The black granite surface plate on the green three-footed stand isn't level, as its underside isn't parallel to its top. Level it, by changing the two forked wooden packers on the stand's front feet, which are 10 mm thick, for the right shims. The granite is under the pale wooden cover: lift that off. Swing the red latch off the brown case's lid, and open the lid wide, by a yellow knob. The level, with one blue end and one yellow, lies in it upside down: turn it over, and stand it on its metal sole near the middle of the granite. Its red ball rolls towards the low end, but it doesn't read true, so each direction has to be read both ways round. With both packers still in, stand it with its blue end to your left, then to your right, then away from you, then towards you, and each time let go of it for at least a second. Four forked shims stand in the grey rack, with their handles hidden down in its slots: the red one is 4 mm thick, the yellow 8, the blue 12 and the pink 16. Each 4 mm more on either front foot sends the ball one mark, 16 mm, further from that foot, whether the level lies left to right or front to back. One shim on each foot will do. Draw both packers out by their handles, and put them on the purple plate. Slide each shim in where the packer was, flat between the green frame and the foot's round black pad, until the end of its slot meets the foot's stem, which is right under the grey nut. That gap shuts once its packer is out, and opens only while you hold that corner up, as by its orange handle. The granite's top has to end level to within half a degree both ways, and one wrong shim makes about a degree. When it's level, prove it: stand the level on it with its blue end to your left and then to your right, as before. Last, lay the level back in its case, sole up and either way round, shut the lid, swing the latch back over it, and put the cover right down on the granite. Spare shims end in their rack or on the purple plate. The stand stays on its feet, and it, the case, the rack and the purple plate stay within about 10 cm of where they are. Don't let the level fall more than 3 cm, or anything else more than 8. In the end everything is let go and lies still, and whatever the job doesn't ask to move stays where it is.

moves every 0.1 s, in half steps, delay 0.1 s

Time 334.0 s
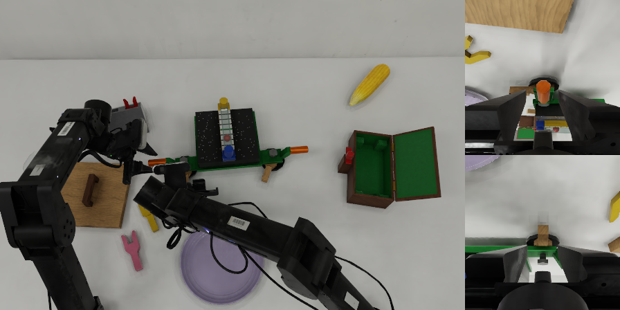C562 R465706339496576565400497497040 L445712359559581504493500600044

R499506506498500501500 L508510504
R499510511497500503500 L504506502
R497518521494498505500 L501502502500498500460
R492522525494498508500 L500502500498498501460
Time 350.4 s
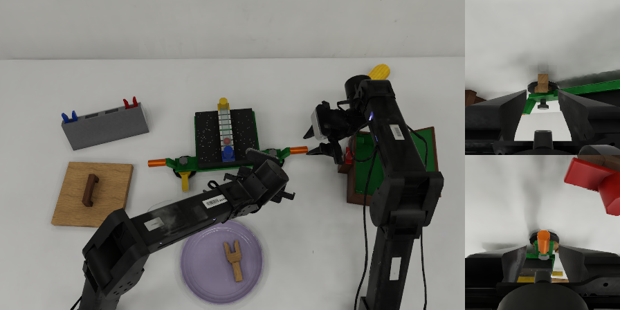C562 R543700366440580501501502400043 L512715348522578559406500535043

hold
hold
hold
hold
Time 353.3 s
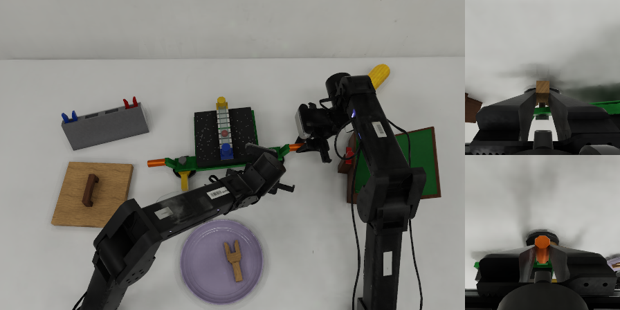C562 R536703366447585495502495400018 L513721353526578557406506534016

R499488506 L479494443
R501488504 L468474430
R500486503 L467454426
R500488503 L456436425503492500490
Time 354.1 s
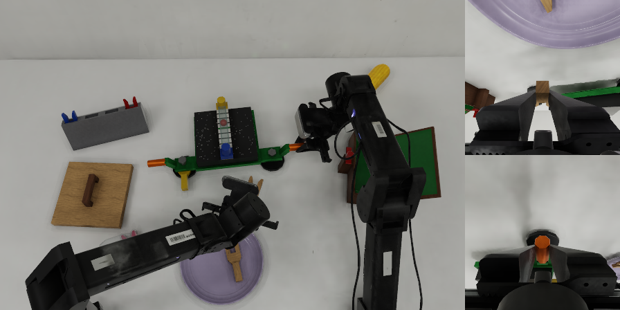C562 R536703366447585495501494400018 L499708324523579557405504532016

R500494503 L414498387502488506490
R500496500 L415508391504488505490
R500496500 L415518397504486505490
R500496503 L431540422503486503490
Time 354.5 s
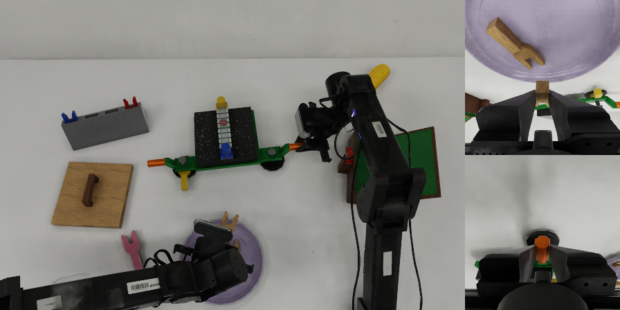C562 R536702366447585495501494400018 L484709301518579559404500529016

L446556444504486502490
L469552471504490499490
L487540490505492496490
L497522503506494495490
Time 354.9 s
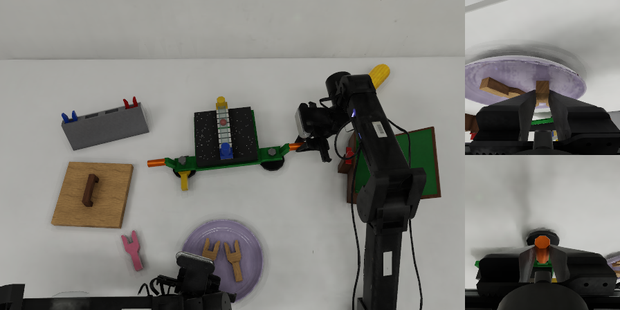C562 R536702366447585495501495400018 L475719290513580559403497524016

L498512504506496498490
L498500507506498498523
L497494505504498499523
L495494504503498500518
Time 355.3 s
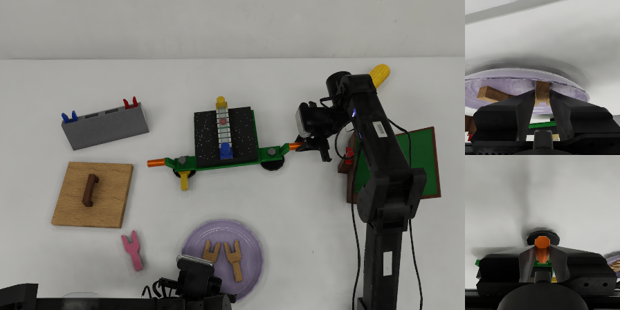C562 R536702366447584495501495400018 L475722290513579560403499523027

L495494504
L493484501
L493476495
L478460492503490500500
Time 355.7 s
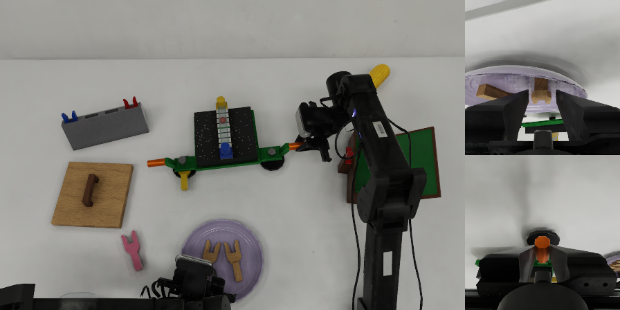C562 R536702366446584495501495400018 L474721290513578561403499523037

L461448493501482502500
L422454502501466502500
L393468508500456503500
L367484514501446504500
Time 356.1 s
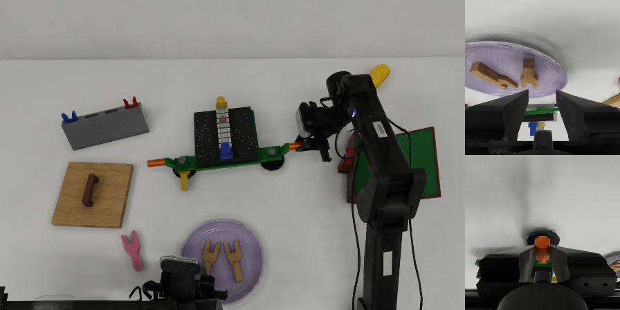C562 R536702366446584495501495400018 L466712289506578562400500509037

L356496517501442504500
L365510515501444504500
L380520511501450504500
L418524508500462503500
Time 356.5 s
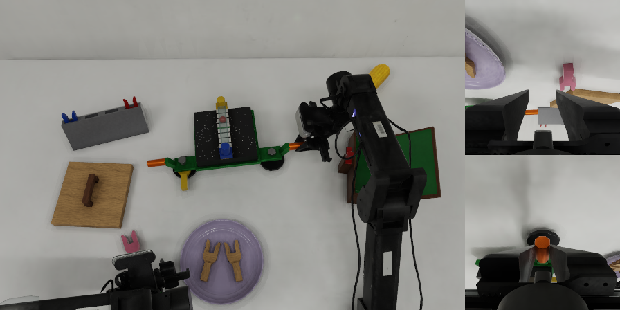C562 R536702366446584495501495400018 L442712291483578560403500474037

L460512502501482502500
L489504499
L496500498
L494500499
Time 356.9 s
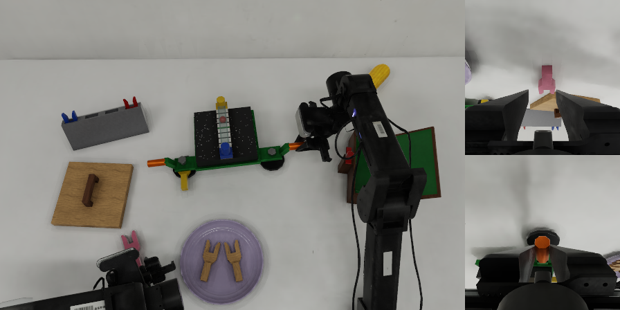C562 R536702366446584495501495400018 L435714291476578558407499463037

L494500499
L494498499
L496498501
hold
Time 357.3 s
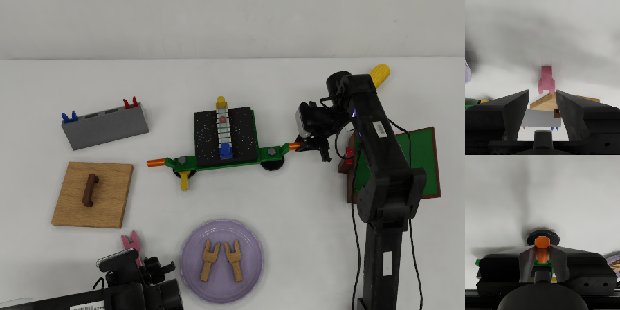C562 R536702366446584495501495400018 L435714291476578558407500463037

hold
hold
L495506504
L494514508
L492526512499498498500
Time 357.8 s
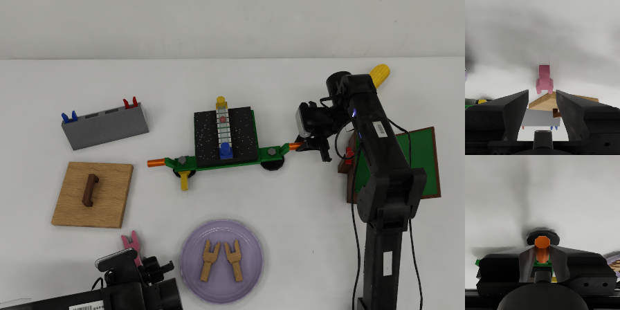C562 R536702366446584495501495400018 L433715291475577558408499462037

L493534516
L496534514
L502528512
L505518506
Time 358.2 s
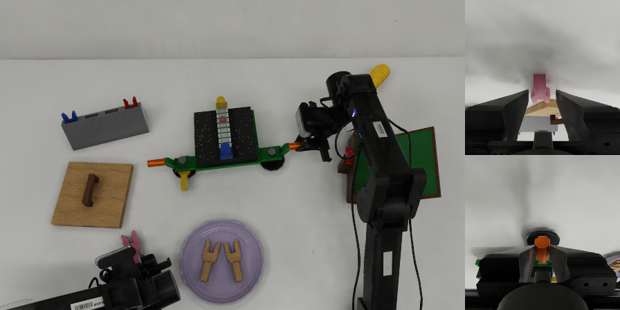C562 R536702366446584495501495400018 L431721294474577558408499460037

L507512502
L506506501499500498462
L506504501500500500462
L506502501499500498477
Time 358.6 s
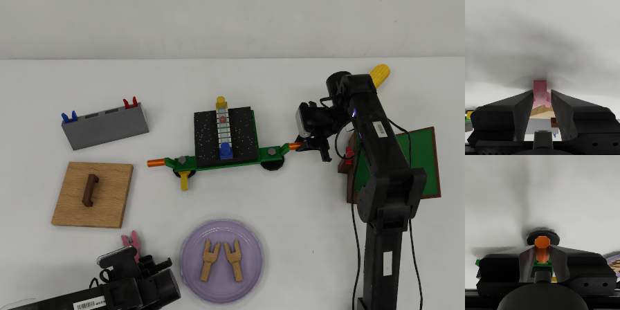C562 R536702366446584495501495400018 L431723294474577558408498461020

L504500499500500497485
L504502499500500497485
L504502499499500498485
hold
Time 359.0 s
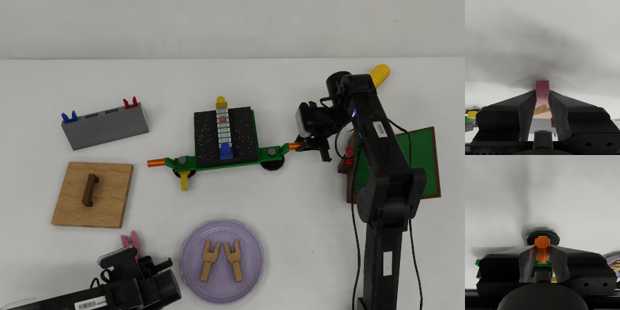C562 R536702366446584495501495400018 L431723294474577558408499461016

hold
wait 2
L504490502
L507480502499502498490
L523452512502510499490
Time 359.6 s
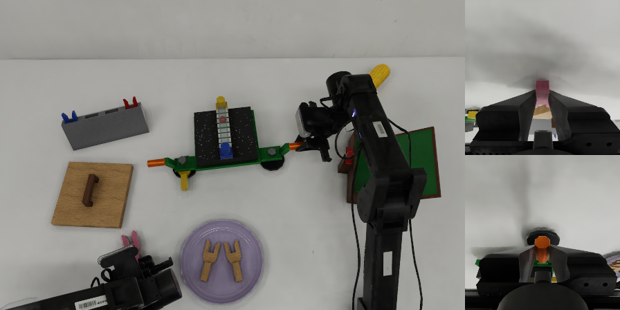C562 R536702366446584495501495400018 L432722294475578557408499461016

L534428526504516502490
L568432545506524501490
L589448554506530501490
L612472563504534499490
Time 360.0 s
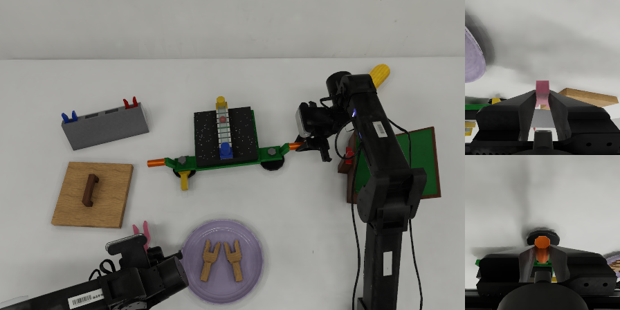C562 R536702366446584495501495400018 L441712299482580558404500471016

L625482570506534498490
L632488572506534495490
L632486572506534495490
L634484574508534494490
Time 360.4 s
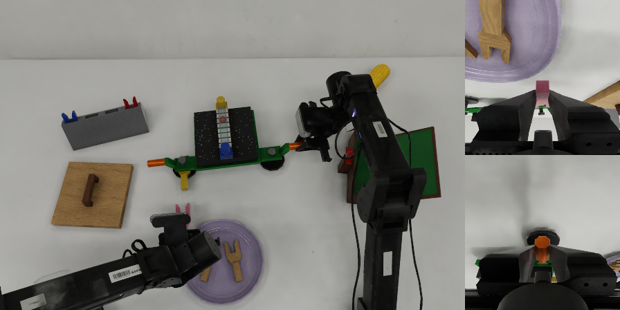C562 R536702366446584495501495400018 L467712313497581559400501494016

L634486574508534494490
L632486572508534494490
L632486572508534494490
L618498568506530495490
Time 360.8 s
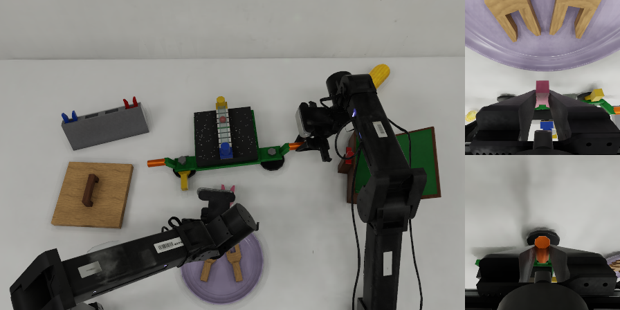C562 R536702366446584495501495400018 L489712324511581558401503513016

L605512564506528495490
L572522552506520495490
L550522545506514495490
L531508537507506496490
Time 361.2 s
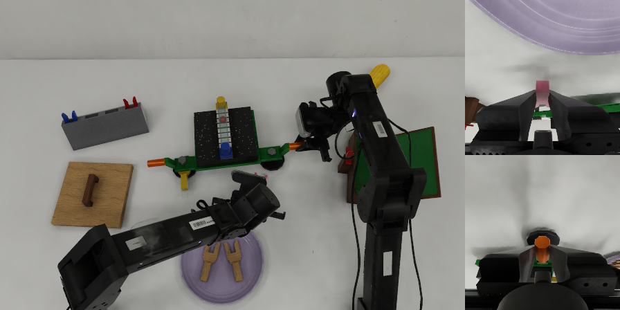C562 R536702366446584495501495400018 L505718334520581555404505529016

L523496531508502494490
L515488521506500495490
L513488515506500495490
L509488511506500495490
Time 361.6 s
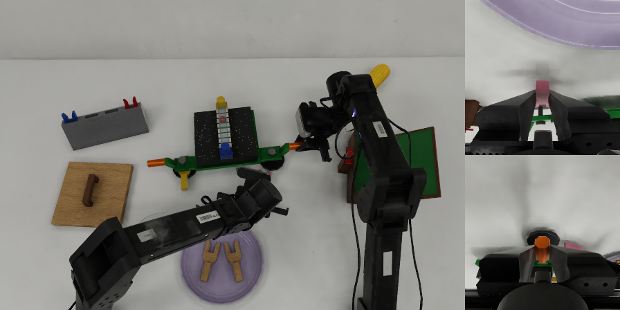C562 R536702366446584495501495400018 L508720337522581555405505531016

L508490509505500496490
L508490509506500498490
L506490511506500498490
L506490511506498498490
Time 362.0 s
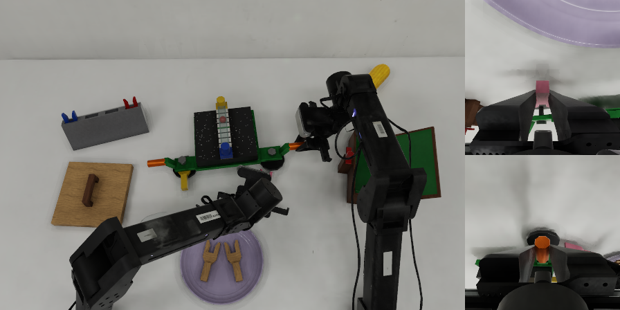C562 R536702366446584495501495400018 L508719338523580555405505531016

L504492507
L501496504
hold
hold
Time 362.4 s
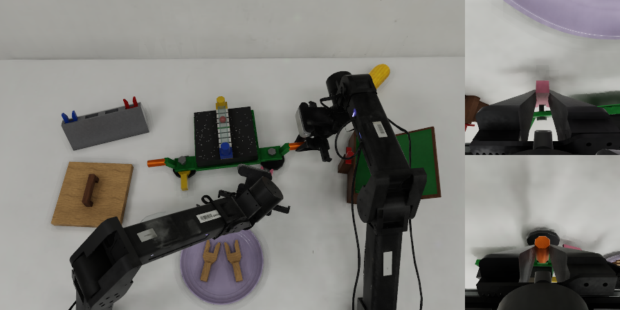C562 R536702366446584495501495400018 L509718339523579557405505531016

hold
L503500503
L504502505
L505506509
L506508513
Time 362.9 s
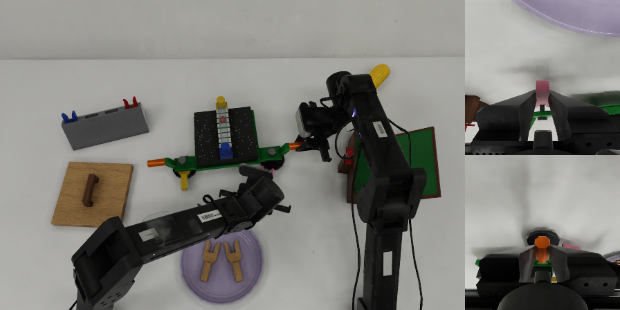C562 R536702366446584495501495400018 L509719339523579557405505531016

L507508521
L508508522
L510506531
R499500496 L506508536
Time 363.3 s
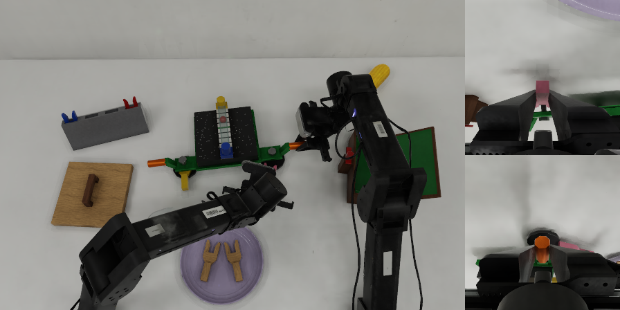C562 R536702367446584495501495400018 L511719343523578558405505530016

R499500496 L508508532
L512508527
L509508524
L507506521
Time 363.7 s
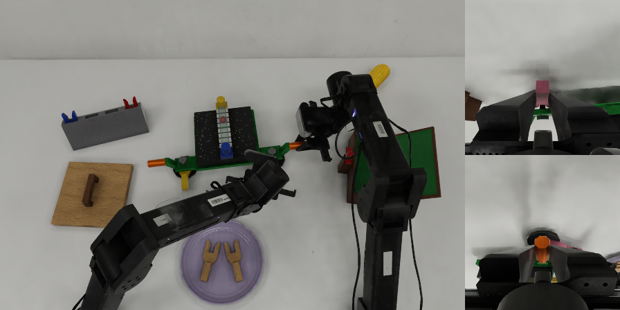C562 R536702367446584495501495400018 L514720351523578558405506529016

L504506517
L504508515
L505506509
L502506506
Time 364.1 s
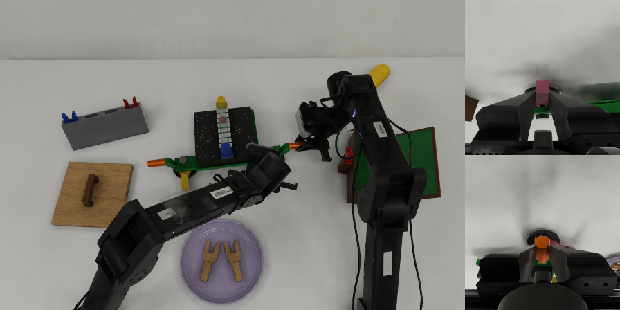C562 R536702367446584496501496400018 L514720354522579558405505530016

L504506505
L504506505
L504506505500504497523
L504504505500504497523
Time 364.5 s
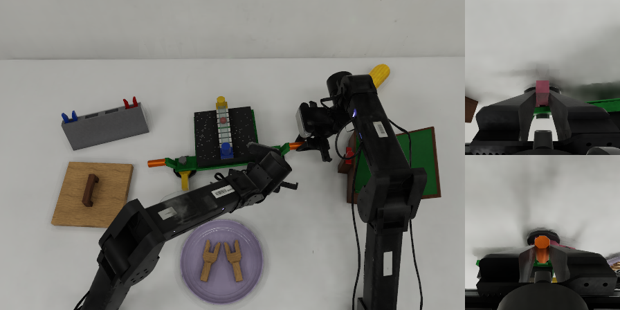C562 R536702367446584496501496400018 L515719354522579557405505530018

L501506502499502498518
R499502498 L495514491494502502500
R500508497503500503490 L493506485494502502500
R502512499505500506490 L492496481
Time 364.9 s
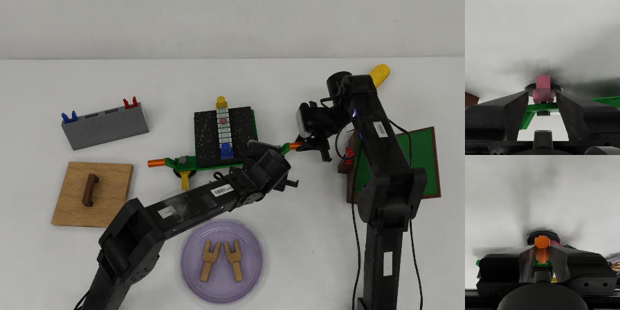C562 R536702367446584496501496400018 L515719355524578558405506531037

R502514499506498508490 L488466476498498501500
R501514502506498508490 L487440472503494500500
R501512502505498506490 L482414478507486502516
R501508502502498506490 L479398487510478502516
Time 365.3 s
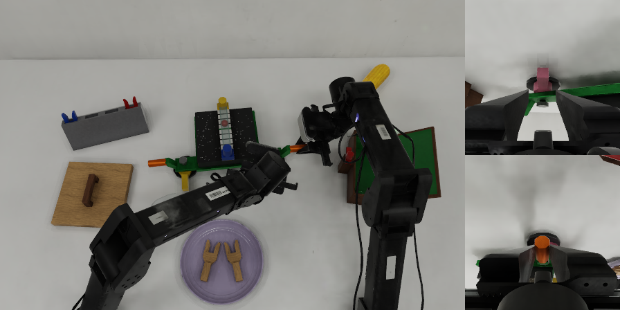C562 R537705366444583499500498400018 L513711350522578559404505529044

R500506500501498504527 L466394497513472503509
R500506500501498504527 L454398504514468504500
R500510500501496502521 L426432517515466506500
R499530496496494495500 L403458523515464506500
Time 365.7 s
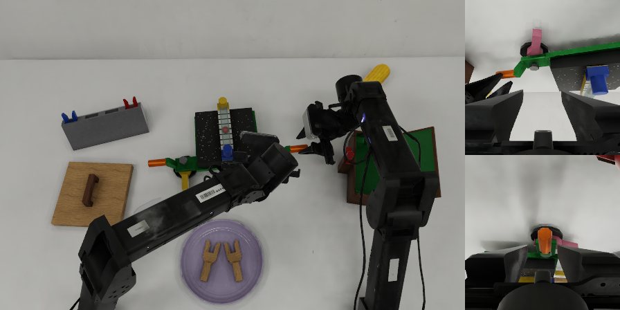C562 R538700367440580503498502400041 L508693351512573567401503515053

R504526492495494494500 L398492527515466506500
R513510494496496493500 L406510528514470504500
R524480498499500498510 L440518518511478501500
R534462500498504504510 L465514514510484500500
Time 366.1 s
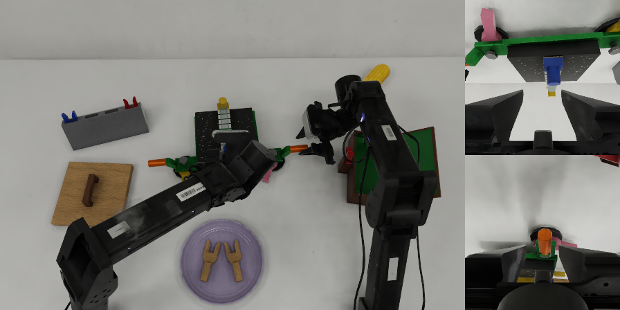C562 R539700367441580502500502400045 L491693355495568574400498496053

R527456501498516517506 L487504506509490498500
R514456504499524530500 L493496504506494498500
R500456510502534540500 L496492501
R497454518506538545500 L494494499
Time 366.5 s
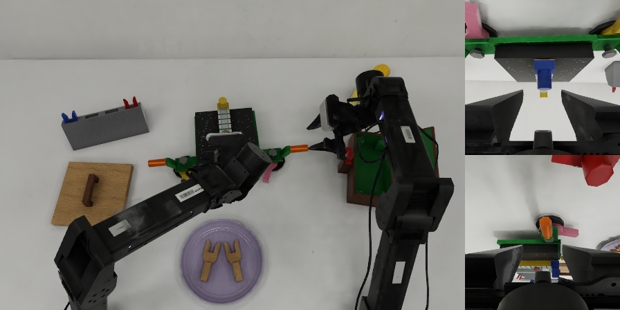C562 R544691367431572509487500401053 L488695356492565576400499491053

R495454522507540543500 L494496499
R496456524507538540500 L494494499
R498466520505528532500 L496494498
R500476518505520522500 L497498500
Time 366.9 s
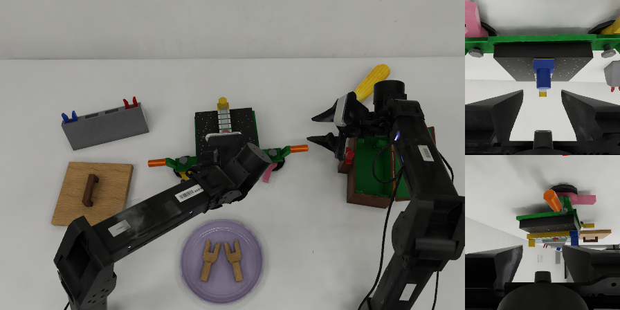C562 R545683368419551530463497407053 L488694356492564576400499490053

R499492511502512512500 L499500498
R499500508501506504500
R499504506
R501506504
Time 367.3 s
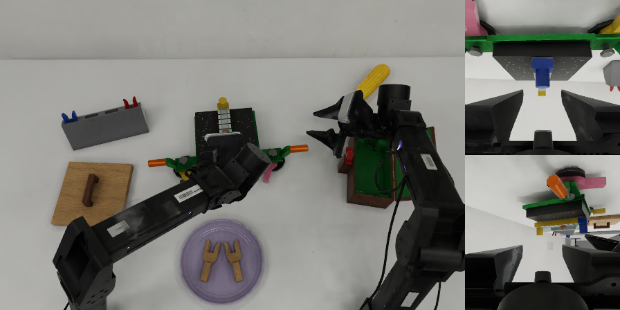C562 R545680370418544536457494410053 L488694356491564576401499490053

R501508504
R500508503
R501506502
R501506502
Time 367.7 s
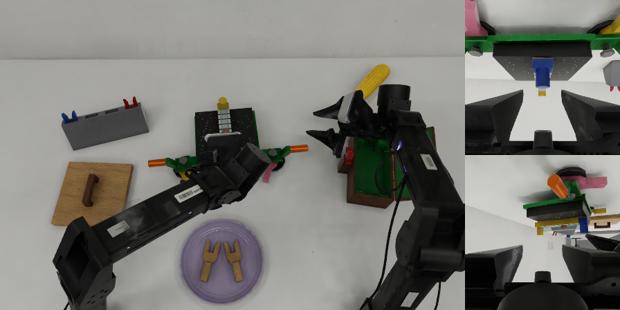C562 R545680370418544537457494410053 L488694356491564576401499490053

R501504502
R501504502
R501504502
hold
hold
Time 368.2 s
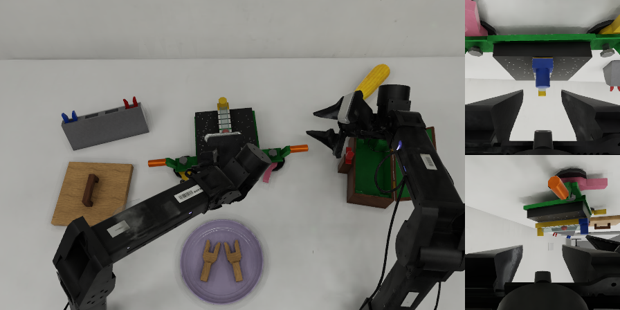C562 R545681370418544537457495410053 L488694356491564576401499490053

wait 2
L499508508
L498516517
L496532537
L497548549
L498550548
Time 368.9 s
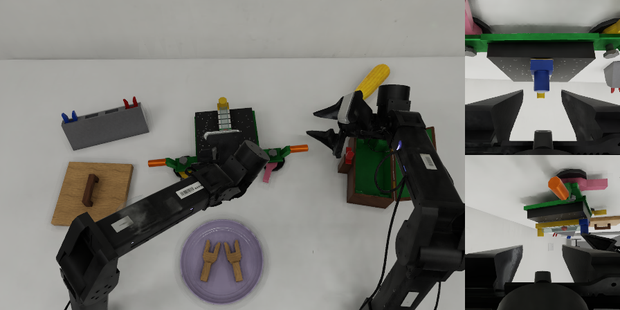C562 R545681370418544537457495410053 L487697360490564576401499488053

L502546543
L505534532
L506526523
L506516513
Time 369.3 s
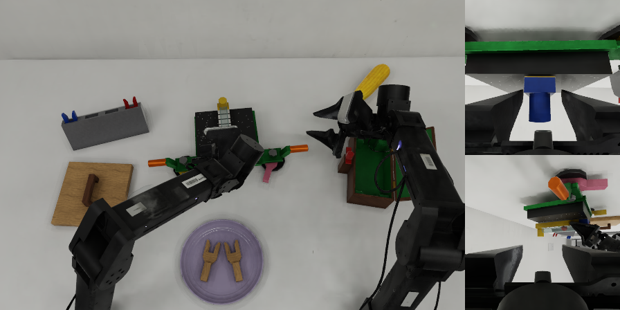C562 R545681370418544537457495410053 L485705367490564576401498488053

L506510511
L504506507500504500460
L504506505500504500460
L505504503499504498461
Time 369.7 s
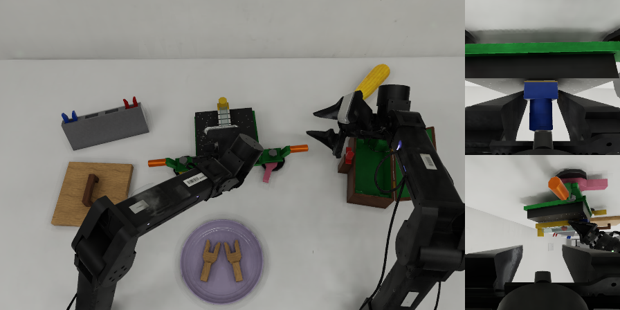C562 R545681370418544537457495410053 L486706368491564576401499489032

L503504503499502498469
L503504503499502498469
L503504503499502498469
L503500500
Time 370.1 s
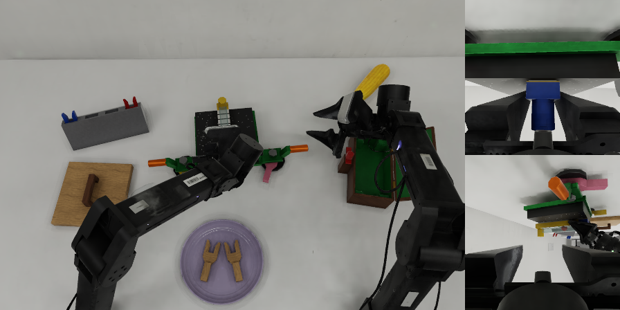C562 R545681370418544537457495410053 L486706368491564576401499490032

L502494499
L499486498500514500490
L496480495498524501490
L493478498501540502490
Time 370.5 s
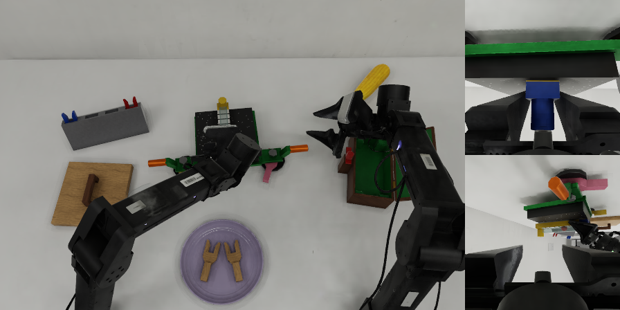C562 R545681370418544537457495410053 L485706368495565576400498494032

L494476502504552499490
L495478507506560498490
L499478508506562498490
L502478509507564499490
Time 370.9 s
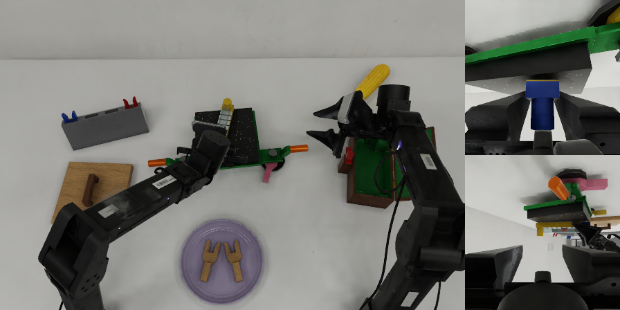C562 R545681370418544537457495410053 L481706369521567571404499529032

L504478507509566498490
L502478509507566496490
L504478507507566496490
L505480509507566496490
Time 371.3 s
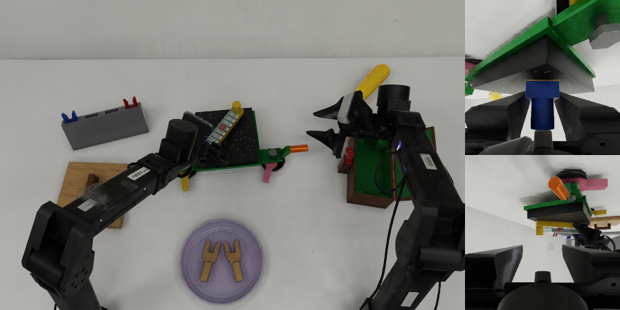C562 R545681370418544537457495410053 L480706371543567560419500558032

L508480509507568496490
L508478509507568496490
L508480506507568496490
L509482505506568495490
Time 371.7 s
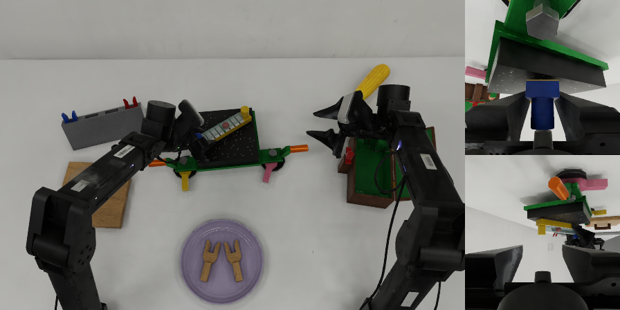C562 R545681370418544537457495410053 L479706375562568539447500585032

L511484504505570493490
L510488500502566493490
L512492493501560492490
L513498487499546493490
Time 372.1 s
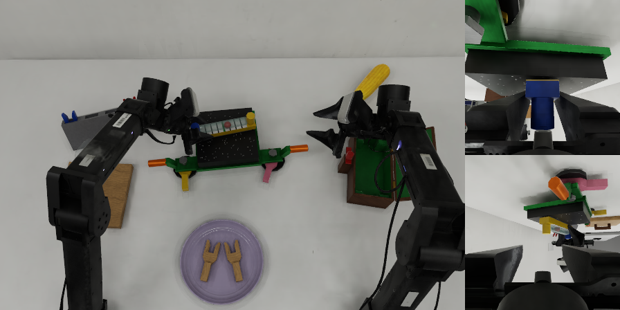C562 R545681370418544537457495410053 L480706380572567514482499598032

L513504484498532491490
L510504484496518493490
L507504486496508495490
L507504489496504495523
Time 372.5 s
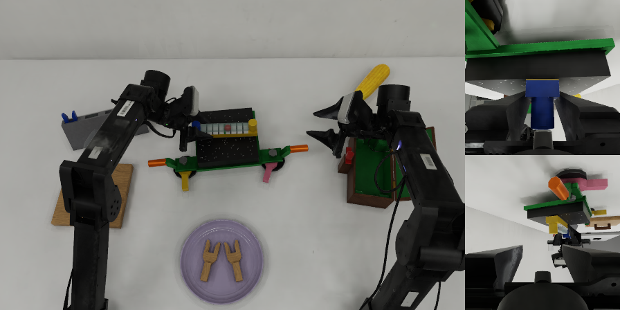C562 R545681370418544537457495410053 L482706379575566503498498600032

L507504489495504497523
R486502501500494497500 L505502491495502497518
R471506506499490493500 L506500492495502497500
R438512507498478488500 L501494492
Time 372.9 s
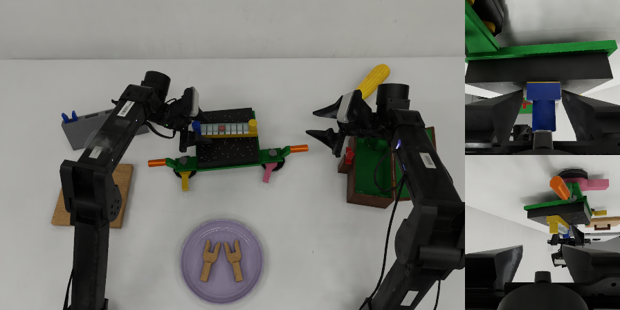C562 R544681371418545536458496409053 L482707379575566502499498600053

R417518509496470485500 L496486493
R403522508493464482500 L482472494
R400524507492464481500 L468460495
R414522503492468481500 L455454493
